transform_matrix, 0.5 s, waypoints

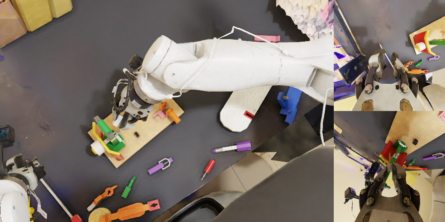R 452 20 148, 12 55 -83, -78 -47 -42, 12. L 467 246 177, 47 -17 -87, -35 -94 0, 15. Camera 208 46 1001, 22 -15 -96, -56 -83 0
right matrix: 0.617 -0.778 0.119 0.452 -0.695 -0.467 0.547 0.020 -0.370 -0.421 -0.828 0.148; gripper: 0.012
left matrix: 0.814 -0.346 0.467 0.467 -0.300 -0.938 -0.173 0.246 0.498 0.001 -0.867 0.177; gripper: 0.015

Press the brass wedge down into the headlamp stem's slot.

right matrix: 0.326 -0.945 -0.009 0.449 -0.731 -0.258 0.631 0.027 -0.599 -0.199 -0.776 0.145; gripper: 0.000
left gripper: 0.016
